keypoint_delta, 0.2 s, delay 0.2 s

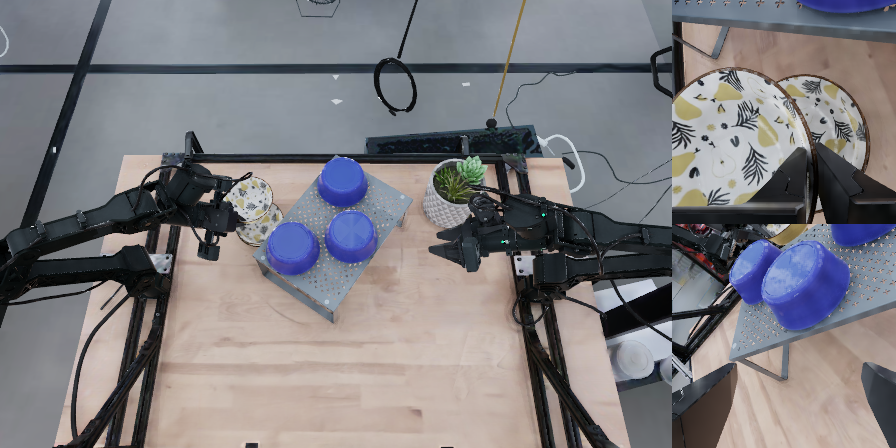R 189 800 328, -89 45 11, 40 62 67, 66. L -228 897 422, 61 76 22, -18 40 -90, 4. Camera 1033, -1 91 42, 100 1 0

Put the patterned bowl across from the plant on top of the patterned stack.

R500500500498497497502503503 L521527480490506501490510493
